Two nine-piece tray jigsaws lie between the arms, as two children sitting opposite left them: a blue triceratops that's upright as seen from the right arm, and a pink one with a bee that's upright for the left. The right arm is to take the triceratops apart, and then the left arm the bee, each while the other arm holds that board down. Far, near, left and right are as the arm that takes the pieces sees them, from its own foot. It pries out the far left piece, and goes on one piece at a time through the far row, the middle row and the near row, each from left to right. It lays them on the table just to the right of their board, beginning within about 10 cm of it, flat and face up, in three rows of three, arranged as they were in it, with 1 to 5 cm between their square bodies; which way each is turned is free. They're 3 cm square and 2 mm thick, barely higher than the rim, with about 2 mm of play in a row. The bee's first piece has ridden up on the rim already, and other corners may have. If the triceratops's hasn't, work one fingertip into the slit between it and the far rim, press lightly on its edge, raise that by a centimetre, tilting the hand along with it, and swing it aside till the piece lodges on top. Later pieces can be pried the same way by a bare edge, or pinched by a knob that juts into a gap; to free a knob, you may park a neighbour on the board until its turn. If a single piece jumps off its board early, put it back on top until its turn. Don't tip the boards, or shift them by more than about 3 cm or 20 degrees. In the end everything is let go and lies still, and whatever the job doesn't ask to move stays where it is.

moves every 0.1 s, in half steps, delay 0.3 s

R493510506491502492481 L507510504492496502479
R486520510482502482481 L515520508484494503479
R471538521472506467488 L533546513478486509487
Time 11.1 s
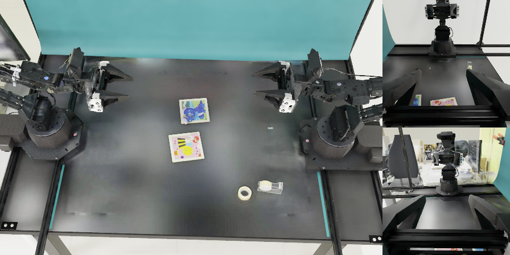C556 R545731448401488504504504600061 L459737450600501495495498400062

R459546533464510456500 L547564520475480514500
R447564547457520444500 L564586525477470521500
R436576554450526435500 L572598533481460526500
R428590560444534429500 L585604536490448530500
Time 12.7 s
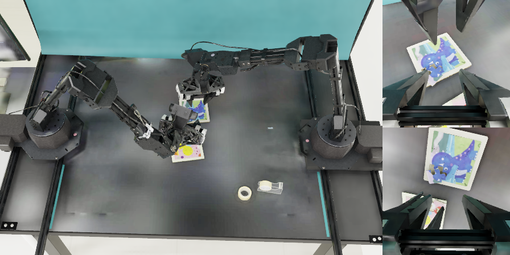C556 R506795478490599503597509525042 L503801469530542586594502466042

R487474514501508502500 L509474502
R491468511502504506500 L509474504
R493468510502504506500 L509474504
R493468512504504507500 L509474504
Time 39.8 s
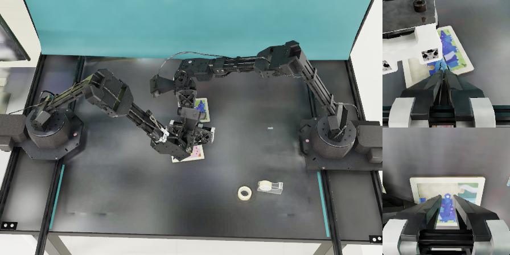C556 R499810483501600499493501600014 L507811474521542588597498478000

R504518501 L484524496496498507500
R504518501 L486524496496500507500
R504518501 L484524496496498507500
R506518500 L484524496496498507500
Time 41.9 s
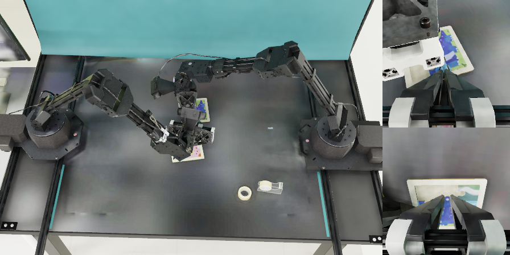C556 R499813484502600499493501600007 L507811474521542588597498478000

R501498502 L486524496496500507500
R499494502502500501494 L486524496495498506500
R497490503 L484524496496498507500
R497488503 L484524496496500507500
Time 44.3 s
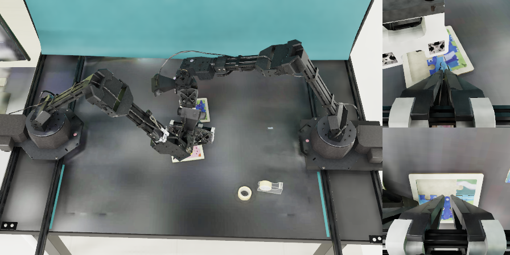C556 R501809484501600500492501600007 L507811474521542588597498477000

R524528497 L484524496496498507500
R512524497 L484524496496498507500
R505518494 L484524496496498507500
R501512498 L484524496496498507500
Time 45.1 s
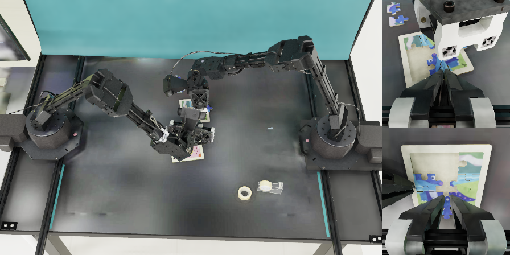C556 R510811485502600499492501600007 L507811474521542588597498477000

R501508498 L484524496496500507500
R501508498 L484524496496498507500
R501508498 L484524496496498507500
R501506498 L484524496496498507500
R501506498 L484522496498500507500
R501506498 L484524496498500507500
R501506498 L484524496496498507500
R501506498 L484524496496500507500
L484524496496498507500
L484524496496498507500
L484524496498500507500
L484524496498500507500
L484524496496500507500
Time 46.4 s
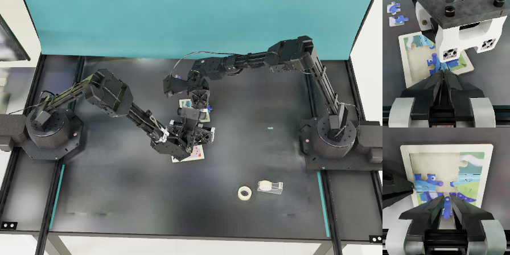C556 R510812484502600499492501600007 L507811474521542588597498477000

L484522496496500507500
R500500500500500500514 L486524496495498506500
R498500501500500500508 L486524496495498506500
R500500500500500500505 L484524496496498507500
L484524496496500507500
L484524496496498507500
L484524496496498507500
R494486502503500503500 L484524496496498507500
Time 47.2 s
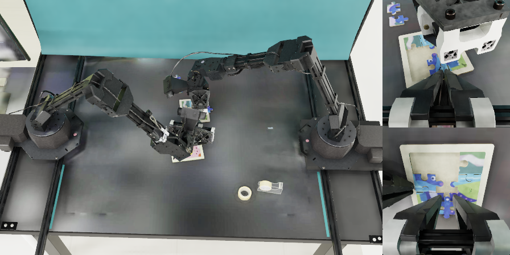C556 R510812484503600499492501600015 L507811474521542588597498477000

R493472504504500505500 L484524496498500507500
R491466505501530502500 L484524496496498507500
R489462505500562500500 L484524496496498507500
R482460509501588502500 L484524496496498507500
R479466512501598504500 L484524496498500507500
R479476514501606504500 L484524496498500507500
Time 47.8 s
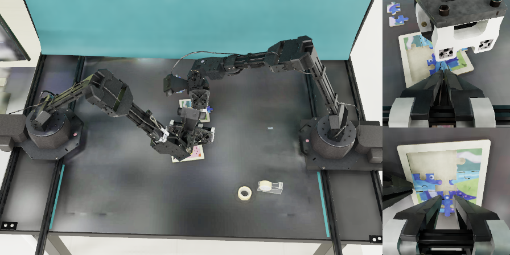C556 R510811485504600499504501600015 L507811474521542588597498477000

R479484514501610502500 L484524496496500507500
R480492516501610502500 L484524496496500507500
R480496518501608502500 L486524496495498506500
R486500517501598502500 L486524496495498506500
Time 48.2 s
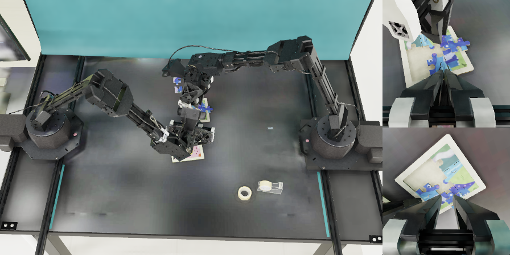C556 R508807485503600499555499584015 L507811474521542588597498477000

R489500513501590502500 L484524496496498507500
R498510507501554502500 L484522496496500507500
R502518499502522501500 L484524496498500507500
R501516498 L484524496496498507500
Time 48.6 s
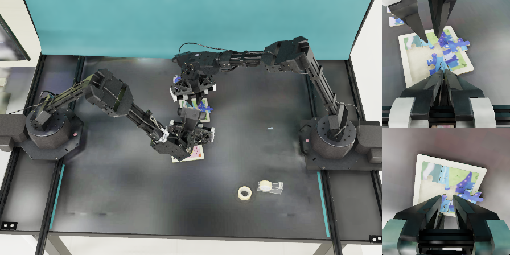C556 R505807486503600498597498524015 L507811474521542588597498477000

R504510499 L486524496496500507500
R502504501 L484524496496498507500
L484524496496498507500
L484524496496498507500
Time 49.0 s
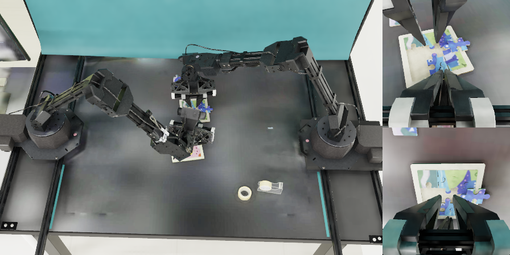C556 R504809487502600499600498508015 L507811474521542588597498477000

L484524496498500507500
L484524496498500507500
L484524496496498507500
L484524496496500507500
L484524496498500507500
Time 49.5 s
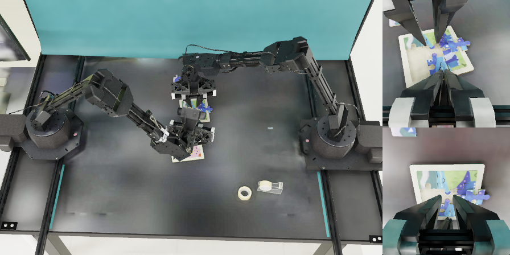C556 R504810487502600499600498508015 L507811474521542588597498477000

L484524496496498507500
L486524496496500507500
L484524496498500507500
L484524496496498507500
R501506498 L484524496496500507500
R501512496500498500500 L484524496496498507500
R503516495 L484524496496498507500
R501516496 L484524496496498507500
R501512498 L484524496498500507500
R500510500 L484524496498500507500
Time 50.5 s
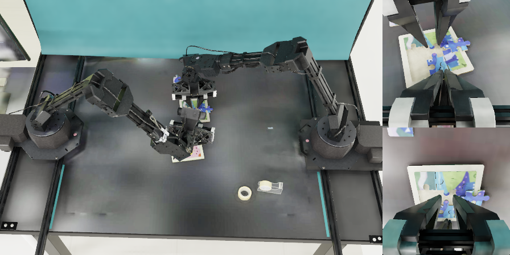C556 R505811487502600499600498508015 L507811474521542588597498477000

R500508500 L484524496496498507500
L484524496496500507500
L484524496498500507500
L484524496496498507500
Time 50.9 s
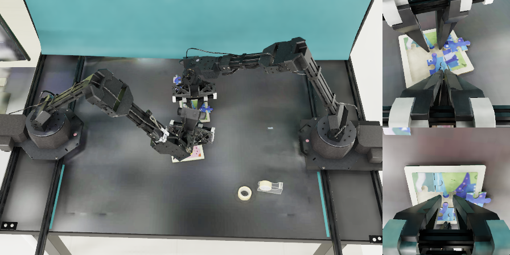C556 R505813486502600499600498508015 L507811474521542588597498477000

L486524496496500507500
L484524496496498507500
L484524496496498507500
L484524496498500507500
L484524496498500507500
L484524496496498507500
L484522496496500507500
L484524496496498507500
L484524496496498507500
R499500502 L484524496498500507500
R498498507501500504500 L484524496498500507500
R498498507 L484524496496500507500
R500500506 L484522496496500507500
R497500505500500500486 L486524496496500507500
R497500505500500500486 L486524496495498506500
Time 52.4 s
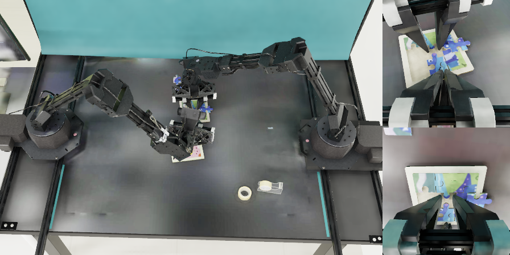C556 R505813486502600499600498508014 L507811474521542588597498477000

R499500504500500500495 L486524496495498506500
R501500504500502500495 L484524496498500507500
R501500504500502500495 L484524496496500507500
R499496504 L484524496496500507500
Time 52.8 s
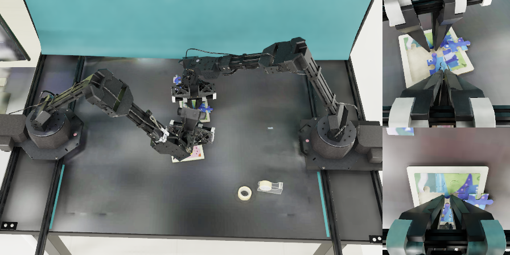C556 R504813486501600499600499509006 L507811474521542588597498477000

R499494504 L486524496495498506500
R499490504501502502495 L486524496495498506500
R497486505 L484524496498500507500
R495480506501502504495 L484524496496500507500
R493474506502500506495 L484522496496500507500
R493474506502502506495 L484524496498498507500
R493474506 L486524496495498506500
R493474506 L484522496495498506500
R493474506 L484524496496500507500
R493474506 L484524496496500507500
R493474506 L484524496498498507500
R495476506 L486524496495498506500
R495482506 L484524496496498507500
R497490505 L484524496496500507500
R499496502 L484524496496498507500
L484524496496498507500
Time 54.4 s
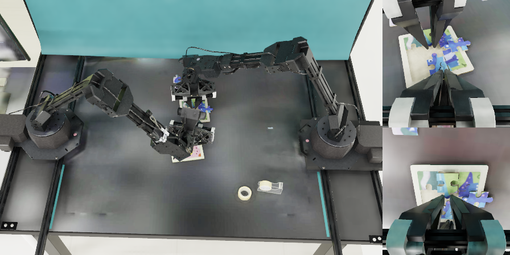C556 R504811486499600500600501509006 L507811474521542588597498477000

L484522496498500507500
L484522496498500507500
L484524496496498507500
L484522496496500507500
R484486480499500496495 L484524496496498507500
R470476461496500493495 L484524496496498507500
R461494443498500492495 L484524496496498507500
R459528431498498492495 L484522496498500507500
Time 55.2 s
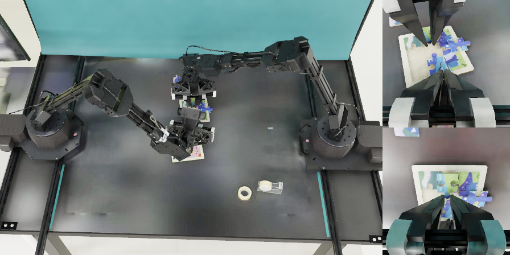C556 R504810487499600500600501508006 L507811474521542588597498477000

R478546446498498492495 L484522496498500507500
R498548471498498494495 L484522496495498506500
R507540490 L484524496496500507500
R512540497 L484524496496500507500
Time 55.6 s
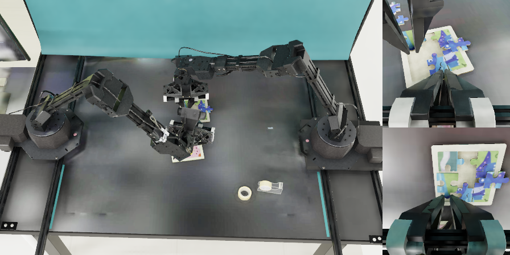C556 R497806479500600500600500507006 L507811474521542588597498477000

R513536496498500494495 L484524496496498507500
R513530496498500494495 L486524496495498506500
R513530496498500492495 L484524496496498507500
R513528496498500492495 L484524496496498507500
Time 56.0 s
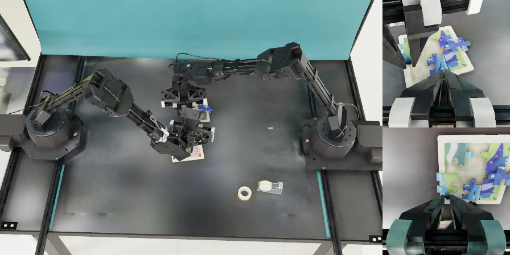C556 R496808477499600500600501508006 L507811474521542588597498477000

R512526497498500492495 L484524496496498507500
R510518497 L484524496496498507500
R508512498 L484522496498500507500
R504508499 L484524496496498507500
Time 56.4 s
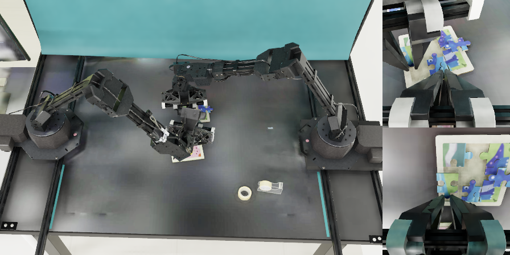C556 R496810477500600500600500508006 L507811474521542588597498477000

R502504499 L484522496496500507500
L484522496498500507500
L484524496496498507500
L486522496495498506500
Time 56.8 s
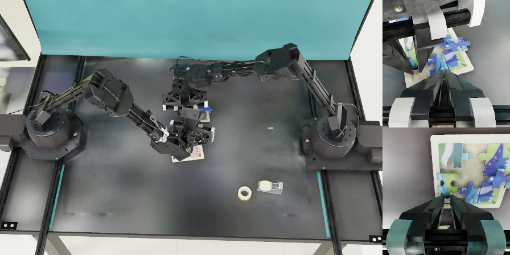C556 R497812477502600499600498508006 L507811474521542588597498477000

L484524496496498507500
R500500500501500502514 L484524496496498507500
R500500500500500500508 L484524496496498507500
R500500500500500500505 L484524496496498507500
L484522496498500507500
L484524496496498507500
L484524496496498507500
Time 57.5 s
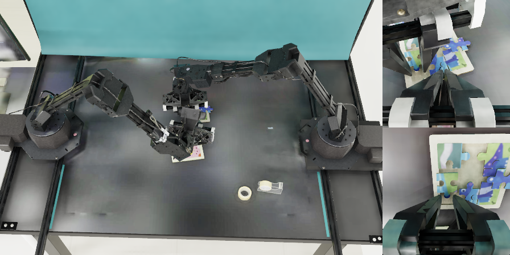C556 R498813477503600499600497508015 L507811474521542588597498477000

R496486501501500504500 L484522496498500507500
R492472502502500506500 L484522496498500507500
R495466510501470504500 L484524496496498507500
R496458516500438500500 L484524496496500507500
R498458530501412502500 L484524496496498507500
R500462544499402504500 L484524496496498507500
R505468553500396506500 L484524496498500507500
R507470558500394506500 L484522496498500507500
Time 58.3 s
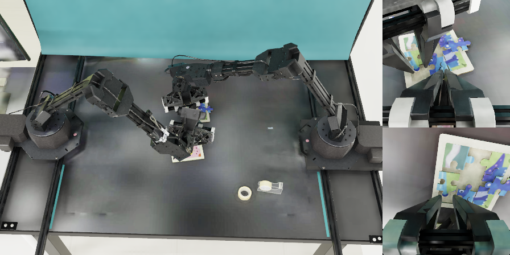C556 R498811478505600498594496533014 L507811474521542588597498477000

R506474557500394506500 L484524496496498507500
R504476551502396506500 L484522496496500507500
R501480539502404506500 L484522496498500507500
R498484528500412506500 L484524496496498507500
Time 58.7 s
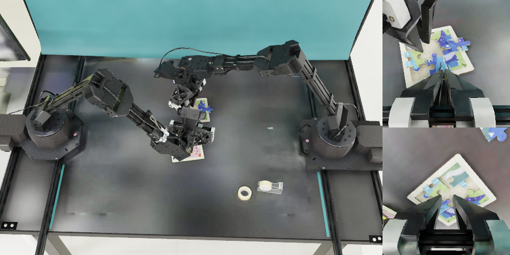C556 R501809486506600498553499585014 L507811474521542588597498477000

R497494511500448506500 L486524496495500506500
R498504499502480506500 L484524496496498507500
R501504496502496506500 L484524496496500507500
R498496494 L484522496498500507500
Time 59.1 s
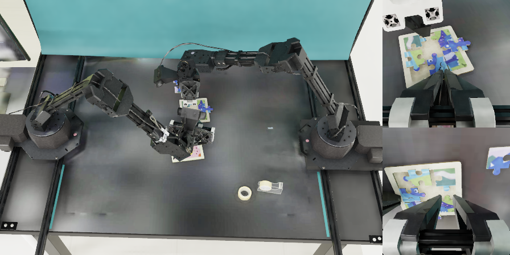C556 R503809492505600499497502600014 L507811474521542588597498477000

R496490495 L484524496496498507500
R495484497 L486522496495498506500
R495484497 L484524496496498507500
R495484497 L484524496496498507500
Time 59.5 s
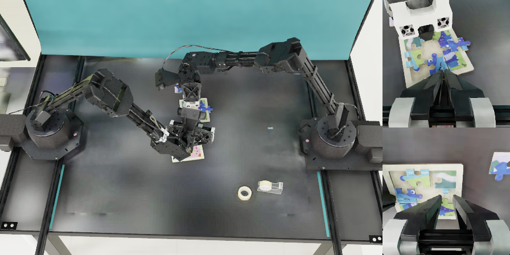C556 R503812492504600499493501600014 L507811474521542588597498477000

R495484497 L484524496496498507500
R498490499 L484522496498500507500
R498496499 L484522496498500507500
L484522496495498506500
L484522496496500507500
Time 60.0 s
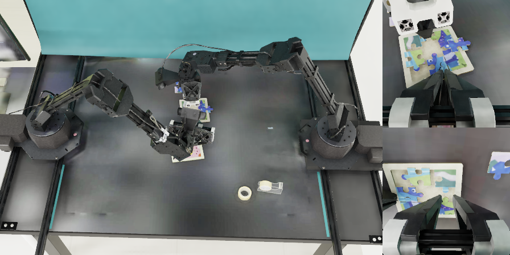C556 R503811492503600499492501600014 L507811474521542588597498477000

L484524496496500507500
L486524496495498506500
L486522496495498506500
R497506497 L484522496495498506500
R496512495 L484524496496500507500
R498516494 L484524496498500507500
R502522493 L484524496496498507500
R504524493 L486522496495500506500
R505522494 L484524496496498507500
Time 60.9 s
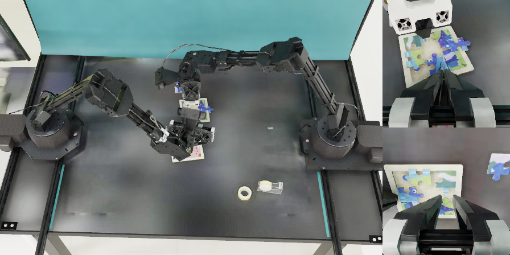C556 R502810492502600500492500600014 L507811474521542588597498477000

R505520494 L484524496496500507500
R505520496 L484522496498500507500
R507520496 L484522496495498506500
R507520496 L486522496495498506500
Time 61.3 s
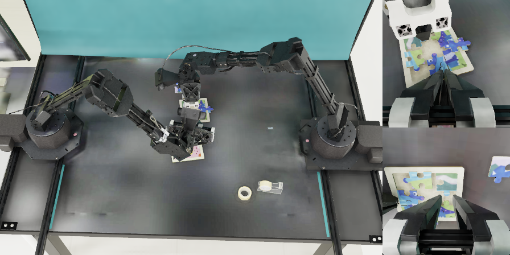C556 R502811491501600500492500600014 L507811474521542588597498477000

R505520496 L484524496496500507500
R505516496 L484524496496500507500
R503512497 L484524496496498507500
R503508497 L486524496495498506500
R502506499 L484522496498500507500
L484524496498500507500
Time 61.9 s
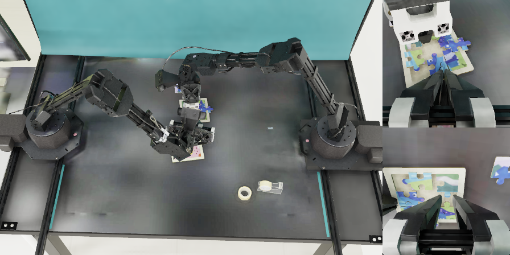C556 R503813491502600500491500600014 L507811474521542588597498477000

L484522496496500507500
L484522496496500507500
L486524496495498506500
R496500501501500502500 L486524496495498506500
R493498504 L484524496496498507500
R495500504 L484524496496500507500
R495502504 L484524496496498507500
R495500504501500504486 L484524496496498507500
R495500504501500504486 L484522496498500507500
R496502499501500502494 L484524496496500507500
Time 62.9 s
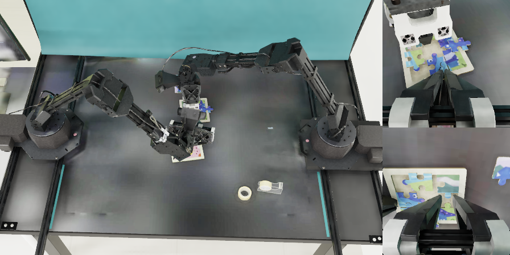C556 R503813491502600500492501600014 L507811474521542588597498477000

R496500499501500502494 L484524496496498507500
R496500499501500502494 L484524496496498507500
R494496500 L484522496498500507500
R494494500 L484522496498500507500
R494490500 L484522496495498506500
R492486502501500504494 L484524496496498507500
R490480503502500506494 L484524496498500507500
R488472503502500508494 L484524496496498507500
R488474503502500508494 L484522496496500507500
R488474503502500508494 L484522496498500507500
R490474503502500508494 L484524496496498507500
R490474503502500508494 L486522496495500506500
R488474503502500508494 L484524496496498507500
R491476505502500506494 L484524496496498507500
R492480502 L484524496495500506500
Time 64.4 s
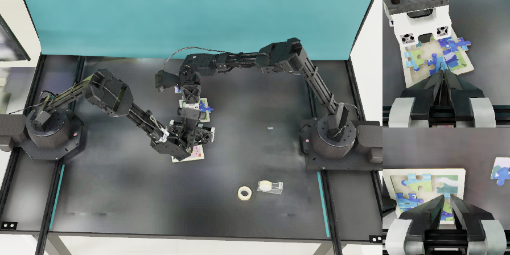C556 R502813491501600500492500600007 L507811474521542588597498478000

R494490502 L484524496495500506500
R497494503 L484524496496500507500
R498496501 L486524496496500507500
R498498501 L486524496496500507500
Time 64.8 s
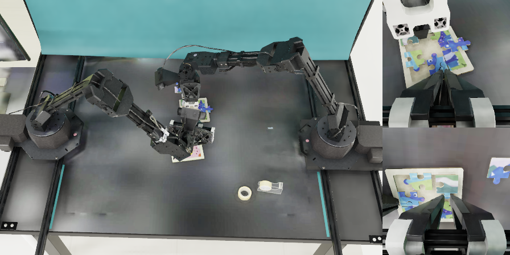C556 R501810491498600501492499600007 L507811474521542588597498478000

L486524496495498506500
L484522496495498506500
L484524496496498507500
L484522496498500507500
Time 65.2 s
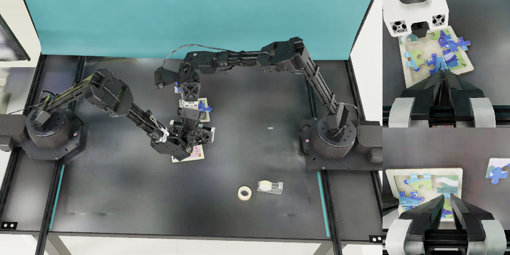C556 R501810491498600501492499600007 L507811474521542588597498478000

L484524496496500507500
L486524494495500506500
L484524496496498507500
L486524496496500507500
L484524494495500506500
L484524496496498507500
L486524496496500507500
L484524496496500507500
R495486520498470494494 L484524496496498507500
R490472538497440488494 L484522496495498506500
R483478578499416490494 L484522496498500507500
R481492616500408492494 L484524496496500507500
R476502648499404496494 L486524494495500506500
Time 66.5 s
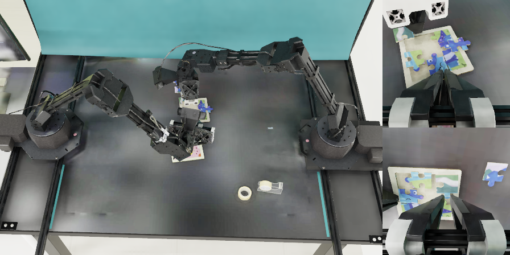C556 R500808492498600501486499599007 L507811474521542588597498478000

R476510648499412496494 L484522496495498506500
R488514610499438496494 L486524496496500507500
R494522595503434503494 L486524496495500506500
R498520557504454505494 L484524496496498507500
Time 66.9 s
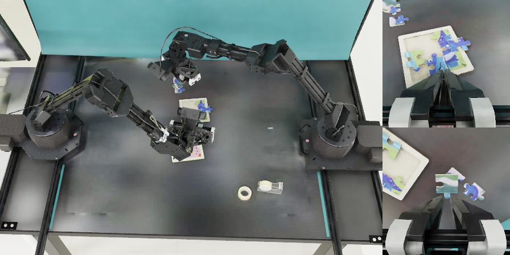C556 R493803511501600500427500568007 L507811474521542588597498478000

R504516528501480502494 L486522496496500507500
R505510511 L484522496498500507500
R506510505 L484524496496498507500
R505512503 L486524494495500506500
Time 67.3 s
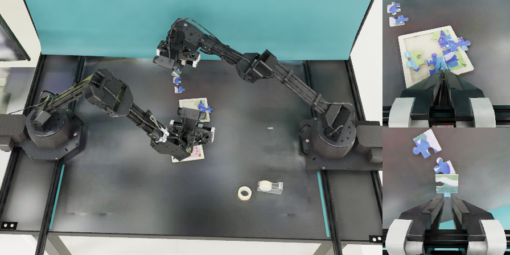C556 R491805526499600502408498539007 L507811474521542588597498478000

R505512503 L484524494495500506500
R505510503 L484524496496500507500
R506504505 L486524496496500507500
R503502503 L486524496496500507500
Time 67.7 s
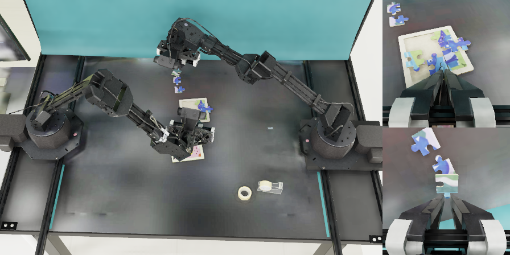C556 R491805527498600502408498538007 L507811474521542588597498478000

L486524496495498506500
L484524496496498507500
L484524496496498507500
L484524496495500506500
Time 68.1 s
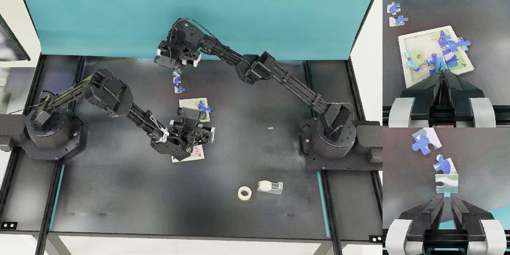C556 R492806527499600501408498538007 L507811474521542588597498478000

L484524496495500506500
R499496519503474503494 L484524496496500507500
R499496519503474503494 L486524496496500507500
R502498514503488503494 L486524496496500507500
R502500508 L486524496495498506500
L484524496496498507500
L484522496498500507500
